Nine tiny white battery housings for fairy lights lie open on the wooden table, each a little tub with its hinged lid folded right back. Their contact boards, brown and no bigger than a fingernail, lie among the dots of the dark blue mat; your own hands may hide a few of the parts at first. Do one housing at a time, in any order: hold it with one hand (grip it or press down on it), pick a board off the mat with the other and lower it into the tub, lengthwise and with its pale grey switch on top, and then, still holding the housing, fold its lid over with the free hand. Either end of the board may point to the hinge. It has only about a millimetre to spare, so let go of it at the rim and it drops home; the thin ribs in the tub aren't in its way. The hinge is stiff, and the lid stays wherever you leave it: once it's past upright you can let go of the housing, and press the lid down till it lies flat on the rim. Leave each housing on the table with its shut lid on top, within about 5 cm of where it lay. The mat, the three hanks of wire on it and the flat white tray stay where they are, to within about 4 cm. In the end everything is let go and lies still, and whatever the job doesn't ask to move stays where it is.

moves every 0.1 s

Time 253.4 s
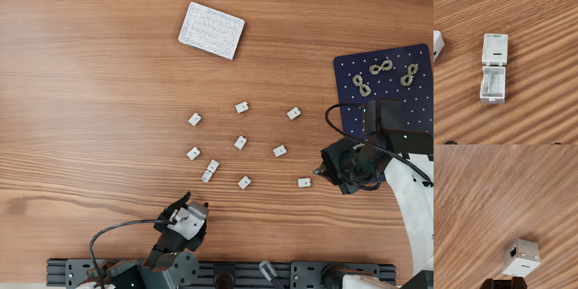C590 R553713236464591479549500413010 L490714223541560568585501448033

R424495497500480501500
R423494498500481501500
R423493501500481500500
R422491501501481501500
R421492502501480501500
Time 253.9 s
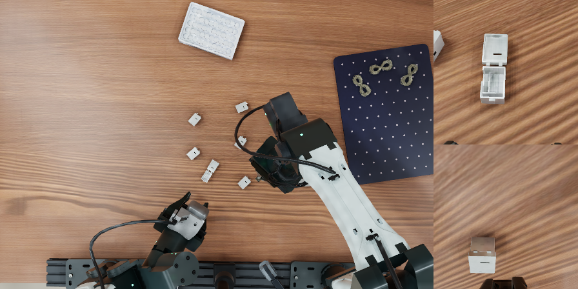C590 R522712234473591467575498434010 L490714223541560568585501448033

R425493500501481501500 L499505506499500499500
R428495501501482501500 L497509513
R447503503501490502500 L500514515
R464510506502496502500 L502519513498501505500
R481508506 L502514507498502504500
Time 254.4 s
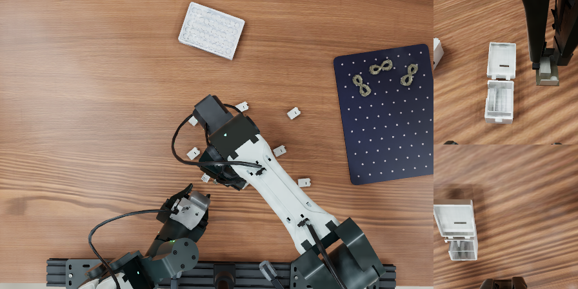C590 R501715233480590461586497448010 L490718227541561568586500448033

R488501507 L502505505
R490496507502500502500 L504497505
R490495507503500502500 L503497504
R490495506503500502500 L503497504
R490496506502499502500 L503497505
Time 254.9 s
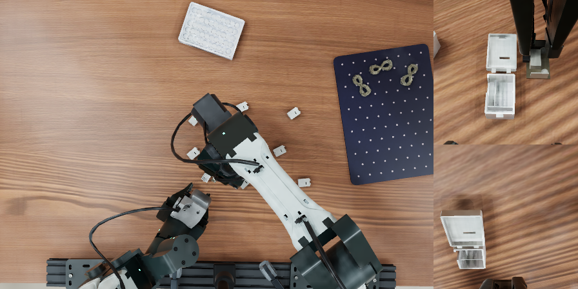C590 R500715234479590462585497447010 L490719227541562567585501447033

R492496504 L502497504
R496499502 L503497503
L503497503
L503497502
hold
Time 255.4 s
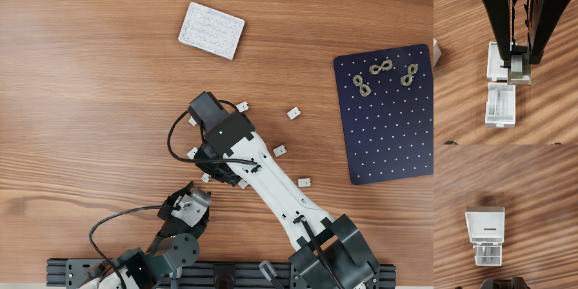C590 R498715235479591464585499447010 L491719228542561567585500447033

hold
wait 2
L502504505
L504508510
L504512512
L503513510
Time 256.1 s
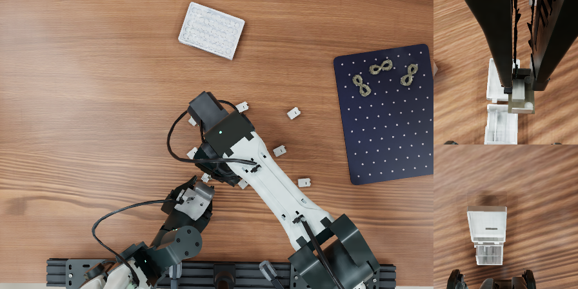C590 R498715235479591463585499448010 L493720232541560568586499448033

L501509505
L500505501
hold
hold
hold
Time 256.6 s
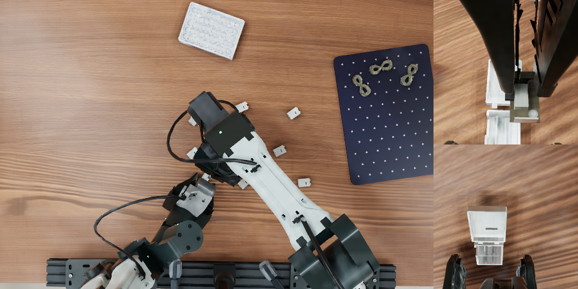C590 R498715235479591463585499448010 L493722233542561567585500448033

hold
R497503499500501500500 L499501500500500501475
R495506498 L499501499500500501475
R494508496500502500500 L499502500500500500489
R494509496500503500500 L499504499500500500493
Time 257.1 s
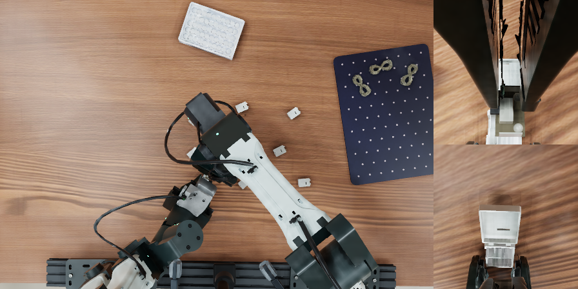C590 R496716236477591465586501449010 L494722233542560568585500447015

R498507495499503499500 L498504499500500501493
R502506494498503497500 L498504498499500501493
R505506494497503497500 L497504498
R505506494497503497500 L497504498
R505506495498502497500 L497504498
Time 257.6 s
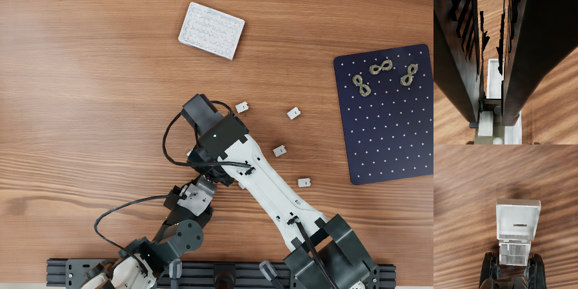C590 R495716236477591465585502448010 L494722233542560568585500447015

R505506495498502498500 L497504497
R505506495498502498500 L497503497
R504504496 L497503498
R503503497 L497503498
R503502497 L497503498
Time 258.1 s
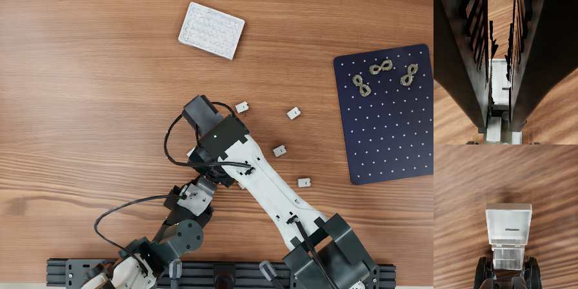C590 R495717235477591465584500446010 L494722233542560568585500447015

R503502497 L497503498
R503502497 L497503498
R502501498 L497503498
R499497502 L497503498
R499497502 L497503498
R499497502 L498502498
R499497502 L498502498
R499497502 L498502498
R498497502 L498502499
R499497502 L498502498
R499501503 L498502498
R499504504 L498502498
R499505504 L499501499
R499507504
R499507504
R500507503
R500507503
R500507503
R500507503
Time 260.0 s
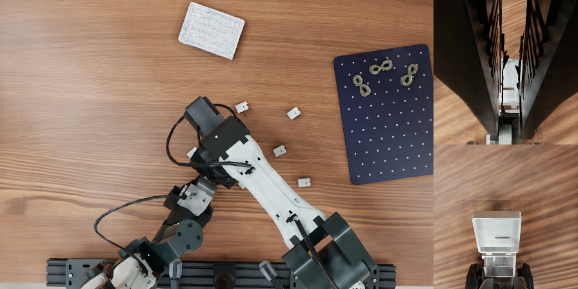C590 R496718234477590464584499446010 L494722233542560568585500447014

R500507503
R500505502
R500503502
R500501502
hold
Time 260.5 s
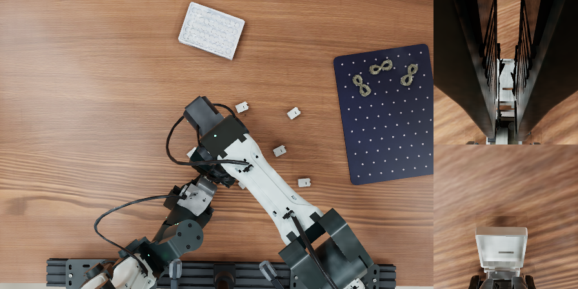C590 R496720234478590464584499446010 L494722233542560568585500447014

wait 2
R500501502
R500502503
R500502503
R500501503
R500500503
R500501503
R500501503
R500501503
R500500503
R500500503
R500500503
hold
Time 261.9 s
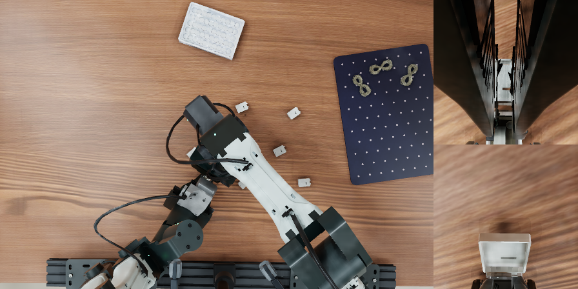C590 R496720235477590463585500447010 L494722233542560568585500447015

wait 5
R501501500
hold
hold
hold
R501501500500500499508
R501501500500500499508
R501501499500500499505
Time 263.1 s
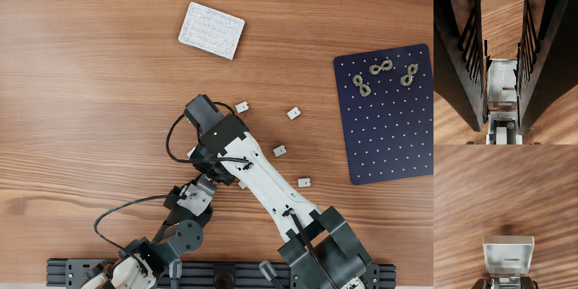C590 R496720235477590464584500446017 L494722233542560568585500447015

hold
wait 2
R505499502
R509497504500499497500
R513495513500499498493
R515493521500499499493
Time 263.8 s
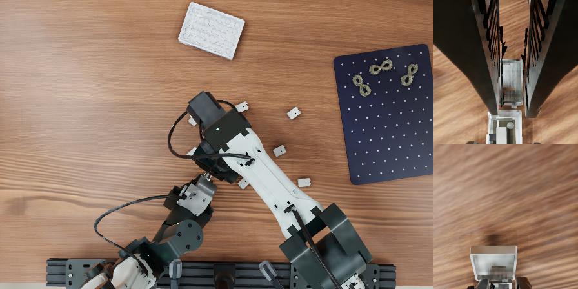C590 R499720237480591463584497446012 L494722233542560568585500447015

R516493526501499501494
R515493525501498503500
R508498516501498504500
R501503508500498505500
R493504501500497504500
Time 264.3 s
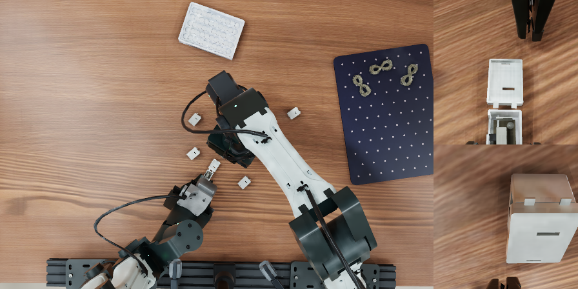C590 R506722244481591463584496447005 L494722233542560568585500447015

R490503497500497504500
R487500496500499504500
R486498496500500504500
R486498496500500504500
R487498496500500504500
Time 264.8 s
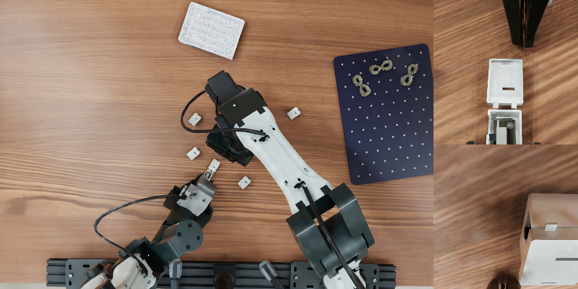C590 R505723245480591463585497447005 L494722233542560568585500447015

R488498496500500503500
R489498495499500503500
R489498495499500503500
R489498495499500503500
R491498495
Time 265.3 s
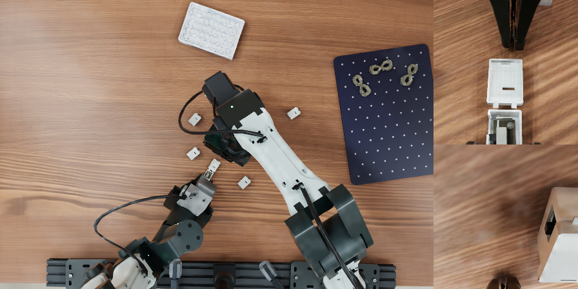C590 R503723245480591464585499448005 L494722233542560568585500447015

R495499495
R497499496
R498499496
R498499497
R499499498
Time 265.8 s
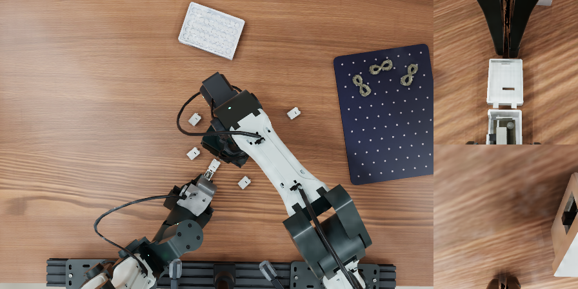C590 R502723244478591464585499447005 L494722233542560568585500447015

hold
hold
hold
hold
R497496497501501502500
R493493494502501503500
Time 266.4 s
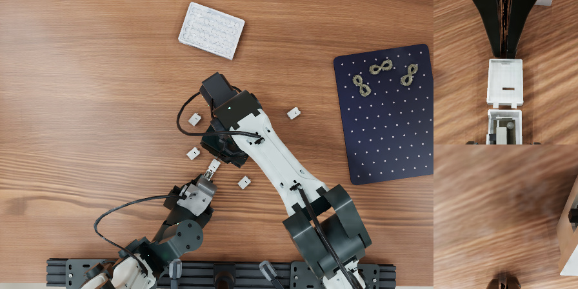C590 R501723244477590464585500447005 L494722233542560568585500447015

R493492490
R494492488
R495486489
R496479489
R495475489
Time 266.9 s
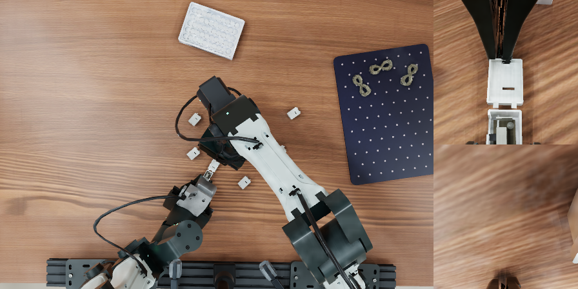C590 R500723244477591466584501445005 L494722233542560568585500447015

R494470489499499503500
R493470488499498503500
R491472488499498503500
R489476495501499504500
R492476500502500504500
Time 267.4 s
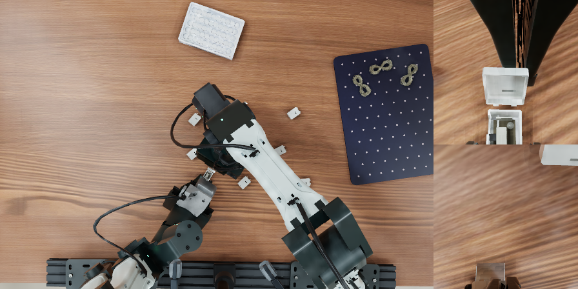C590 R500719238479589460585496447005 L494722233542560568585500447015

R491479501502501506500
R489481498501501507500
R488484495500500506500
R488486492500500506500
R490489491501500504500
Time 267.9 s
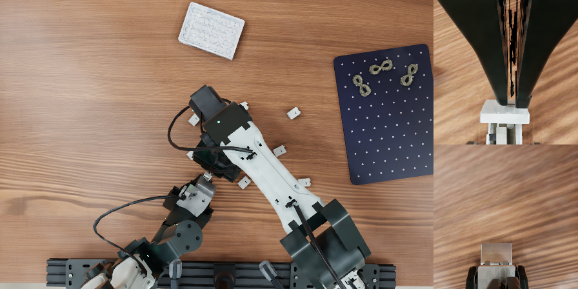C590 R497718236477587457585497447005 L494722233542560568585500447015

R493492491
R497491493
R499489496
R499488498
R500489499
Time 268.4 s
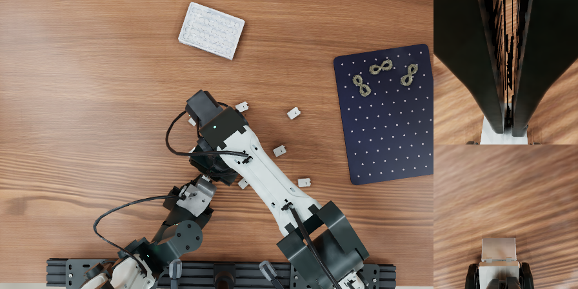C590 R496718234476587457585496447005 L494722233542560568585500447015

R500489499
R500489499
R499490500
R499494500
hold
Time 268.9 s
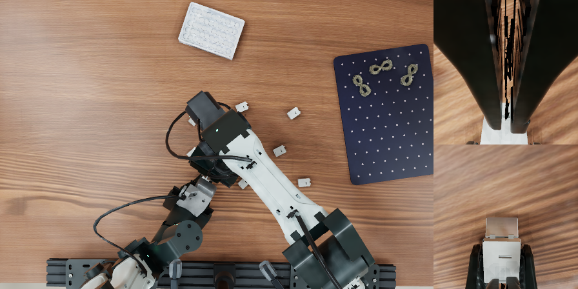C590 R496716234475587459585499447005 L494722233542560568585500447015

hold
hold
hold
hold
L501497501501500500524
L502494501501500499524
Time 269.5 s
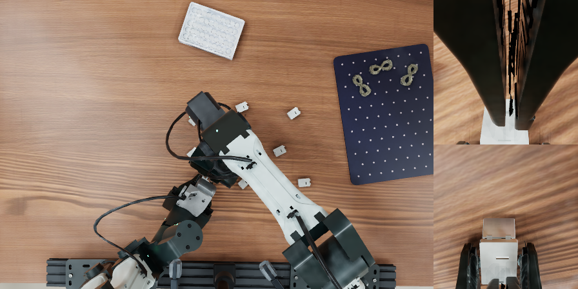C590 R496716233475587458585499447005 L493723232542561567585500447030

L503489502502500499515
L503487502503500499500
R499500497503500498500 L504483502504500497500
R497500494507500496500 L504479502505500497500
R499506494505500494500 L502476499505500496500
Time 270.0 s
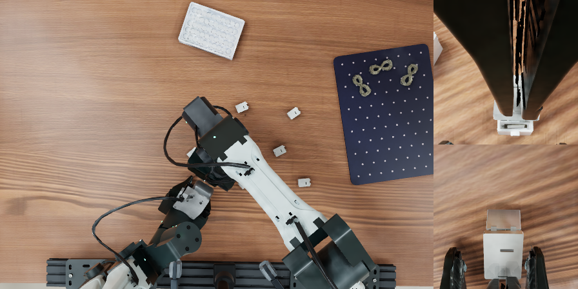C590 R494715232475589461585501447005 L490723230538565565585503447037

R503514496502500493500 L503473497506500495500
R506521500501501494500 L506474500506499493500
R507525499500501495500 L508476504506499492500
R507528497499500495500 L508479506506498492500
R507531496499500495500 L509481507506499493500
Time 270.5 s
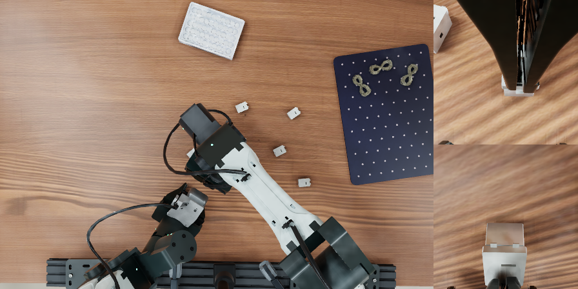C590 R493719231475590464584502447005 L487721226538567564585503447037

R506526496498499495500 L511480509507499493500
R507522495498500494500 L511481510507499493500
R507522495498499494500 L511481510507499493500
R507522495498499494500 L512480510506499493500
R506513501497500493500 L510483508505499495500
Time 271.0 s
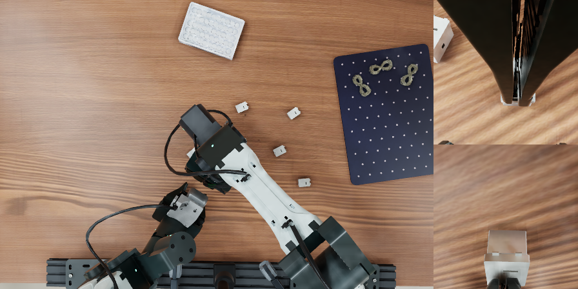C590 R493720231475590464584502446005 L488719227539564566585502447037

R504504507496500493500 L509486507504500496500
R503495509499500495500 L507491505503500497500
R501486513503499500500 L506493505502500498500
R501489512504499501500 L505495503
R499490512504498501500 L503497502
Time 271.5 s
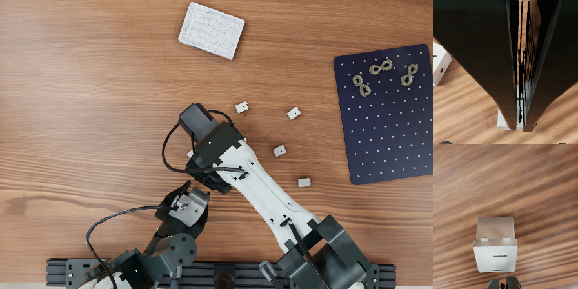C590 R494718230478589461584497446005 L490716229541561568585501448037

R498492513504498501500
R498494513504499501500
R499496512504499501500
R500497511504499501500
R500497510503499500500
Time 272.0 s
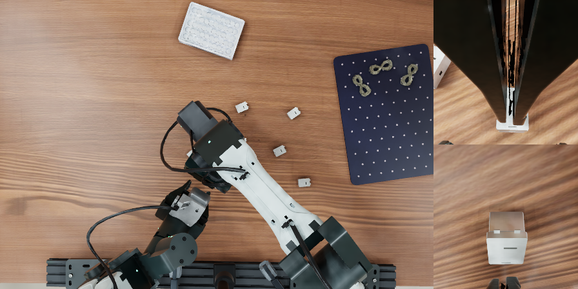C590 R494716232478590462585499447005 L490716229541561568585501448037

R501498507
R500500504
R501502501
R501502500
hold
R500502499
R500502499
R500502499
R500502499
R500502499
R500502499
R500502499
R500493499 L502491501500500499500
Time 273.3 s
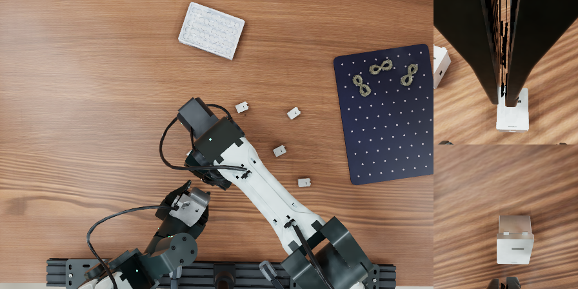C590 R494715233478591464585499448004 L490716229540562567585501448037

R500483499 L503481502500500498500
R510465501503499499540 L497461505500499497522
R520450503507499499540 L490448507500498497522
R543453506515496498535 L472449516500494496510
R559462511522494498517 L457458521499492497500
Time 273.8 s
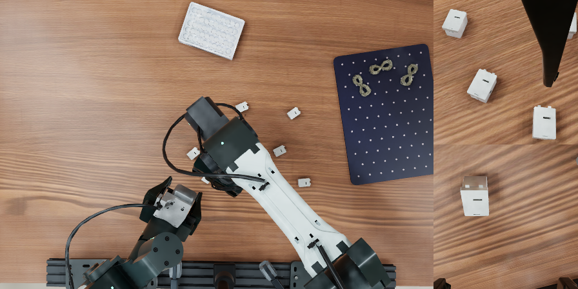C590 R503702233482593468585498448056 L481701232534563570590500456058

R577476506522492493508 L446470521496492500500
R585487502521492489500 L447475519495494501500
R586489501521491488500 L453477519495497500500
R586487502522490488500 L457482517494499500500
R586487502523489488500 L471488512495503501500
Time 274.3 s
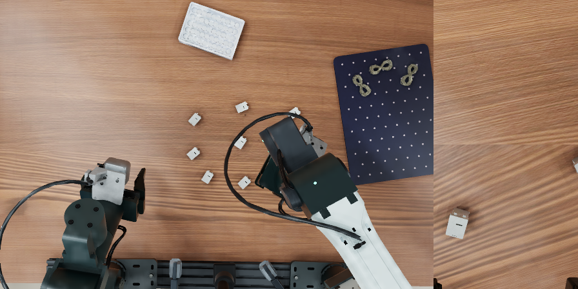C590 R535693233493600494588503452060 L454691243515570570598500479058

R586488502522488487500 L483491507497505501500
R583489500521488487500 L496494503500507500500
R579490500519487487500 L502497502500506500500
R561493497514488489500 L504500501500505499500
R544496495509488490500 L503500501500503499500
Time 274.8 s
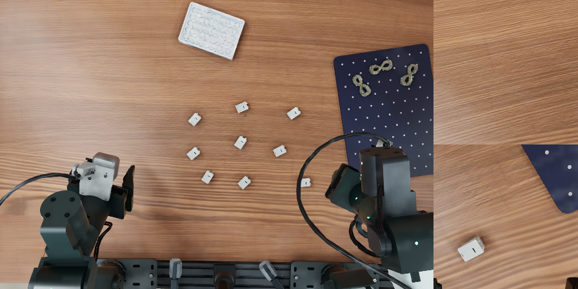C590 R565686234505597522591504459060 L451689244517570569597501475058

R523502494503490493500 L503500501
R511505494500493495500 L502500501
R504507495499495497500
R503507495499498498500
R503507495
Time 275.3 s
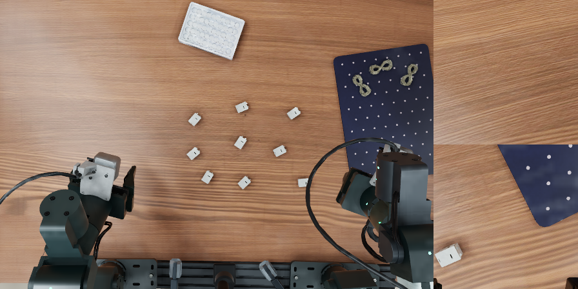C590 R569685233507597524594501466060 L451690244519571568596500474058

R503507495
R502505496
R501502498
hold
hold
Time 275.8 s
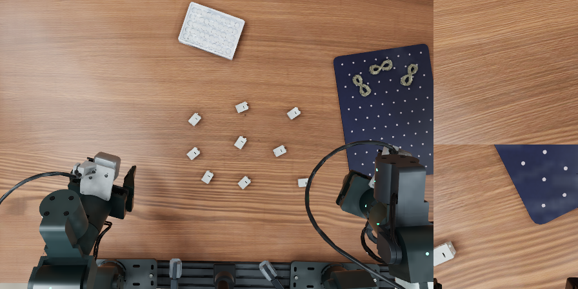C590 R570687232508597523594500466060 L451689244519571568596500473058

hold
hold
hold
hold
hold
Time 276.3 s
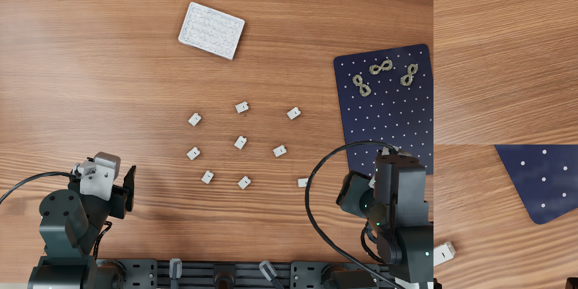C590 R570687232508597523594500466060 L451689244519571568596500473058

hold
hold
hold
hold
hold
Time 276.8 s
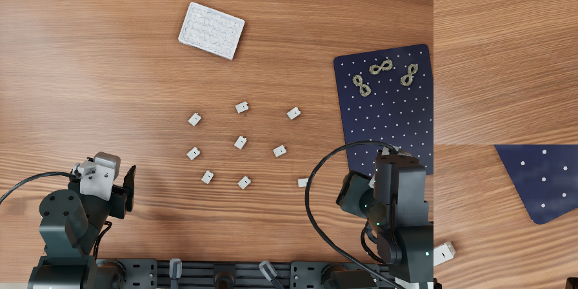C590 R570687232508597523594500466060 L451689244519571568596500473058

done
